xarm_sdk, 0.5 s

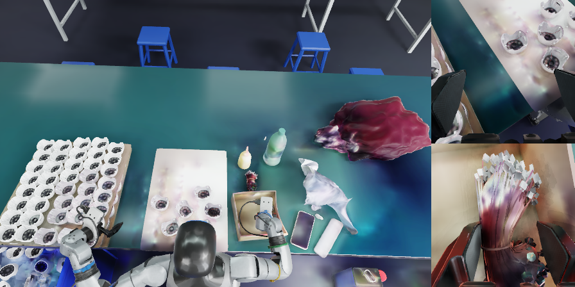R 264 -287 34, 50 -30 -81, -18 -95 24, 50. L 169 334 232, 70 -43 -57, -51 -86 2, 82. Camera -148 -29 1180, 57 -1 -82, 1 -100 2
right.set_servo_cartesian([264.0, -286.9, 34.2, 163.3, -31.8, -1.6])
right.set_gripper_position(518)
left.set_servo_cartesian([168.6, 334.4, 231.9, 177.8, -55.1, -28.9])
left.set_gripper_position(850)

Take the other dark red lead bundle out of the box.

right.set_servo_cartesian([266.4, -289.5, 67.7, 163.5, -36.4, -1.1])
right.set_gripper_position(85)
left.set_servo_cartesian([168.6, 334.4, 232.0, 177.9, -55.1, -29.0])
